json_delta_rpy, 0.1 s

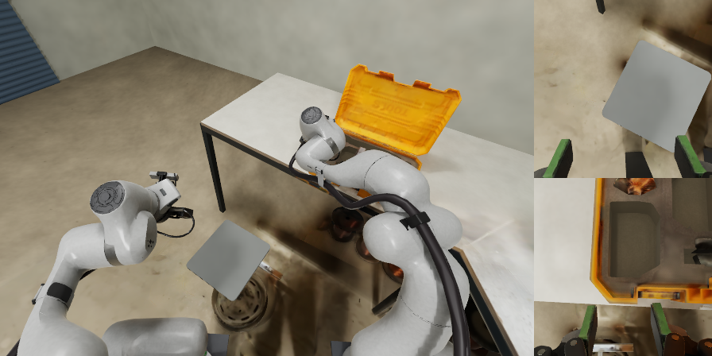R 763 -160 1210, 47 -23 -85, -46 -89 -1, 52. L 351 358 1254, 47 -1 -88, -1 -100 1, 91. Camera -82 38 1938, 67 2 -74, 5 -100 2

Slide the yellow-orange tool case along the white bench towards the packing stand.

{"right": {"position": {"x": 2.1, "y": 3.6, "z": -1.7}, "rotation": {"roll": -0.1, "pitch": -0.2, "yaw": -0.3}}}
